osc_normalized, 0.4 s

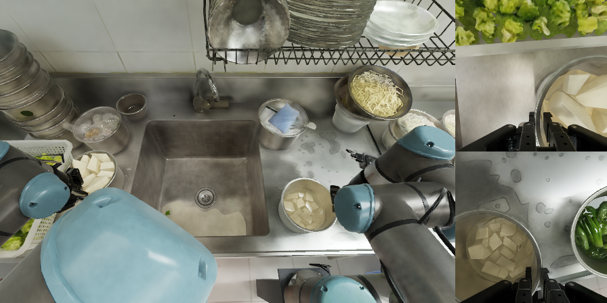R 230 -355 135, -12 11 -99, -33 -94 -6, 15. L 291 443 103, 9 1 -100, 99 -9 8, 15. Camera 62 -10 746, 52 -2 -85, -2 -100 1

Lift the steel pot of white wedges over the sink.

[0.188, 0.428, 0.212, 0.042, -0.131, 0.365, 0.66, 0.023, -0.002, -0.004, -0.004, 0.002, 0.001, 1.00]
